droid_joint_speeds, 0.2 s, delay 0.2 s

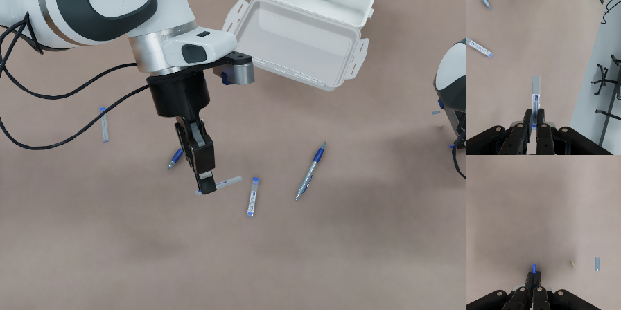R joints 81 24 -59 -149 48 150 -121, 402 -443 19, -2 -2 -100, 99 16 -3, 3. L joints -1 34 -52 -111 -18 116 26, 254 29 170, -67 -24 -71, -65 -29 71, 10. Camera 0 -3 799, 43 -1 -90, 0 -100 1

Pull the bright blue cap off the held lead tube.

[0.02, 0.02, -0.02, 0.00, 0.03, -0.01, -0.03, 1.00, 0.00, 0.00, 0.00, 0.00, 0.00, 0.00, 0.00, 0.91]
